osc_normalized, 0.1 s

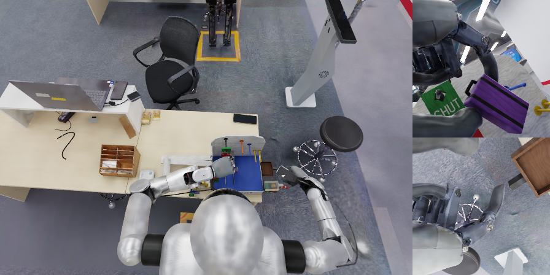R 399 -345 133, -8 50 -86, 98 -11 -15, 40, tips 47 118 110, 43 169 117, 15 109 55, -1 115 59, -24 114 57. L 376 -56 262, 58 -34 -74, -12 86 -49, 29, tips 41 -120 92, 44 -146 128, 17 -105 64, 1 -110 63, -23 -110 63. Camera -19 39 1316, 47 3 -88, 4 -100 -1

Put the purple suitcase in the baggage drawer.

[0.007, 0.329, 0.147, 0.211, -0.065, 0.066, 0.21, 0.000, 0.000, 0.000, 0.000, 0.000, 0.000, 0.000, 0.000, 0.000, 0.000, 0.000, 0.000, 0.000, 0.000, 0.000, 0.000, 0.000, 0.000, 0.000, 0.000, 0.000, 1.00, 0.000, 0.000, 0.000, 0.000, 0.000, 0.000, 0.000, 0.000, 0.000, 0.000, 0.000, 0.000, 0.000, 0.000, 0.000]
